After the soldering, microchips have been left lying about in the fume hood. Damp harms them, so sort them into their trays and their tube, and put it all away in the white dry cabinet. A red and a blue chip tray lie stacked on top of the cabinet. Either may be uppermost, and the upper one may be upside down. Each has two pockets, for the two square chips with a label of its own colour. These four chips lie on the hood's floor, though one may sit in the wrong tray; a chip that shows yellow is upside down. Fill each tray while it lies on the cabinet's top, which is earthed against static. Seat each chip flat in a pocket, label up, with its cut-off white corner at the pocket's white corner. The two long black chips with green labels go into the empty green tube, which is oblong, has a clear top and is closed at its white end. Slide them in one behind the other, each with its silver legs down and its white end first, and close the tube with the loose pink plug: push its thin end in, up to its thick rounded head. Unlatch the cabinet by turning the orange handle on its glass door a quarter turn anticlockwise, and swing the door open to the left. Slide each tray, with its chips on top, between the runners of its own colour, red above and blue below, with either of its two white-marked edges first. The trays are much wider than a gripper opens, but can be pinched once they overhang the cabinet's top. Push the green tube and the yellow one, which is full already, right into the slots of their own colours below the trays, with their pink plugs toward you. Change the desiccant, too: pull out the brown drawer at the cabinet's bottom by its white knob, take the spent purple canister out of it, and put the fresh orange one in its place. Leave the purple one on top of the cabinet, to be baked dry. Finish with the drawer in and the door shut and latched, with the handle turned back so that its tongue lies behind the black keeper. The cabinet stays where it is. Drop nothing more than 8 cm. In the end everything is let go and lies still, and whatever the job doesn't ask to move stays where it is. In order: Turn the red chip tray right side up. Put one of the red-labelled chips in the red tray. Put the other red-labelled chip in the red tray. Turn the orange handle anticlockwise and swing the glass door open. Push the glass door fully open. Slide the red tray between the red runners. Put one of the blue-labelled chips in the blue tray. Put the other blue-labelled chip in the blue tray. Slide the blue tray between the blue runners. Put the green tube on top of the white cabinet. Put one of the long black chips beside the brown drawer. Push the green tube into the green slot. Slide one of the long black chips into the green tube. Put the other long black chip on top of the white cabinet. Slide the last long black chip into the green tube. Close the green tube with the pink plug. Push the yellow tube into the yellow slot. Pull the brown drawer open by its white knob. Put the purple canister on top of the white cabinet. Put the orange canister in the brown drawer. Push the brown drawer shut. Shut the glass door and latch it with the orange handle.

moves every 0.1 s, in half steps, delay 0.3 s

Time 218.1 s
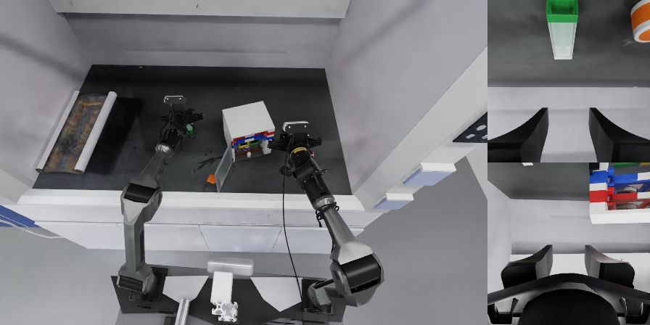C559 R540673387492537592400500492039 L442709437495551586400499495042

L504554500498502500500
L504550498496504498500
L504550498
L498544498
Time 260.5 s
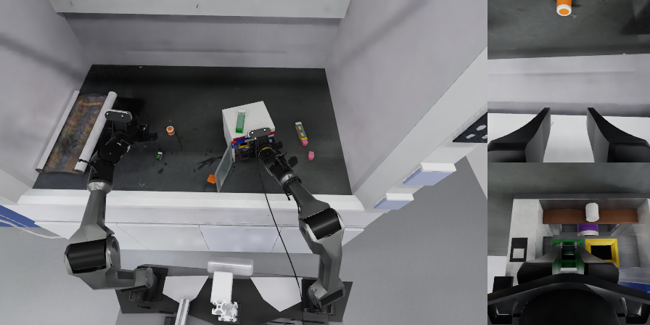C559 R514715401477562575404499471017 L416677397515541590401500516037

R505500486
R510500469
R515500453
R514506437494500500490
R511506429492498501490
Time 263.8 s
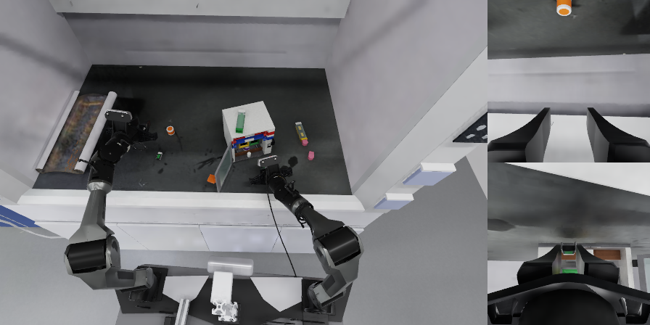C559 R523725379477559577404500471017 L416677397515541590401500516037

hold
hold
hold
hold
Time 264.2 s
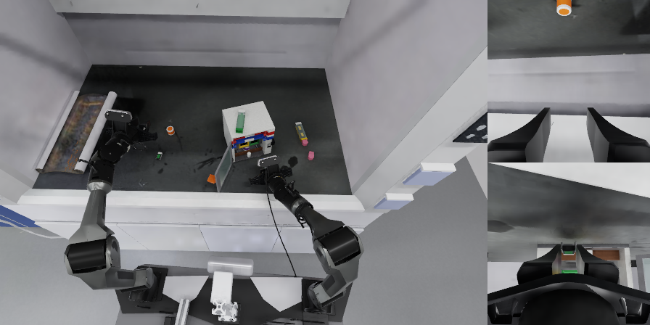C559 R522725379476559577404499471017 L416677397515541590401500516037

R498504500
R498510500498500502490
R498514500
R498520500496502500490
R500522500
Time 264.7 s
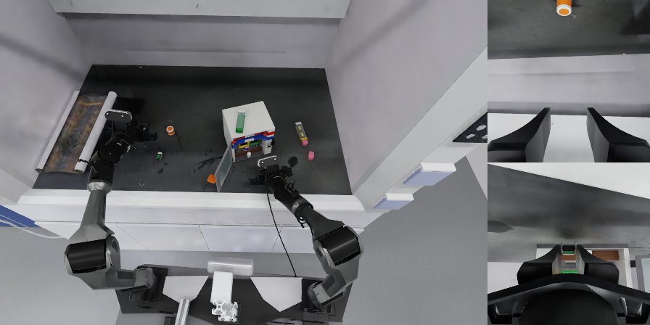C559 R522725379476559577404499470017 L416677397515541590401500516037

R502520500
R502518502
R504514502
R504510502
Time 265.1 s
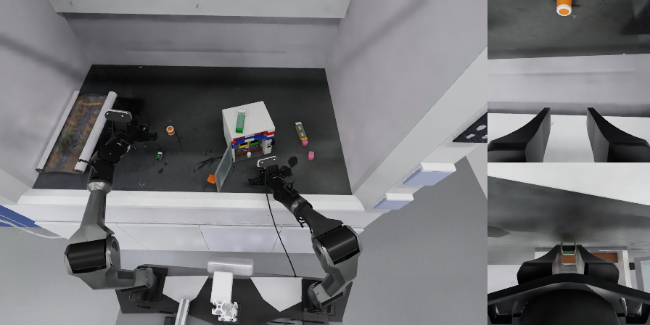C559 R521727379475560576404498471017 L416677397515541590401500516037

R504508502
R504508502
R504508502
R504506502
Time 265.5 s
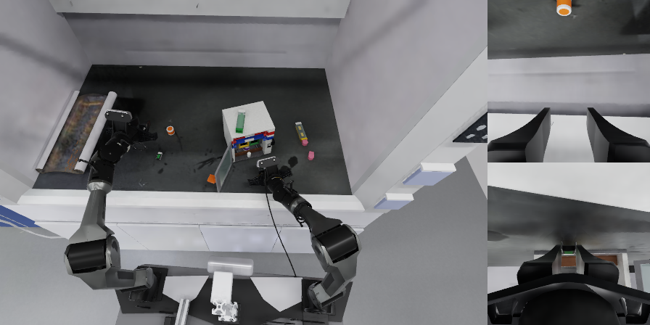C559 R521727379475561576405498470017 L416677397515541590401500516037

R504504500
hold
hold
hold
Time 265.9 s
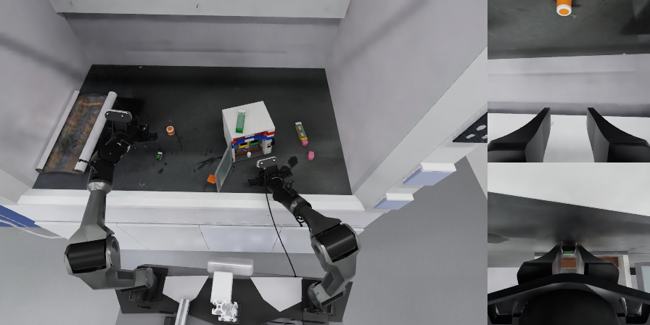C559 R522728379476561576404498471017 L416677397515541590401500516037

hold
R500500500500500498514
R500500500500500498513
R500500500500500498510
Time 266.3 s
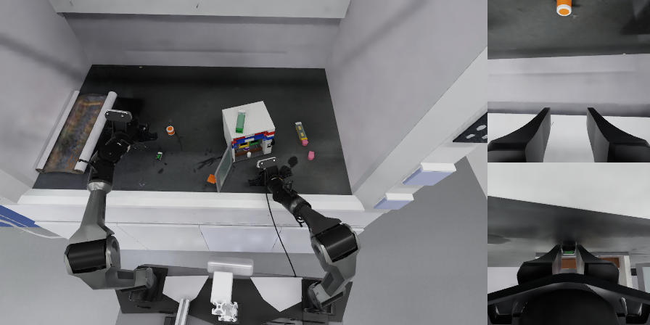C559 R522728379476561576404499471017 L416677397515541590401500516037

hold
hold
hold
R502490498502498502500
